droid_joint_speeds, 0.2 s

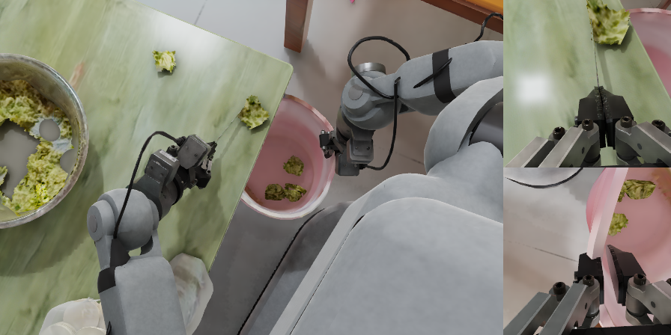R joints -90 36 2 102 -54 3 -43, 135 -285 415, 7 15 -99, 83 55 14, 11. L joints 46 -76 17 -86 18 26 59, 330 -152 550, -5 -65 -76, -100 6 2, 1. Camera 141 11 1707, 9 -14 -99, -85 -53 0

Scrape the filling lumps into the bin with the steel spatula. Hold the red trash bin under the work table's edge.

[0.00, 0.00, 0.00, 0.00, 0.00, 0.00, 0.00, 1.00, 0.07, 0.10, 0.12, -0.22, 0.02, 0.15, 0.14, 1.00]
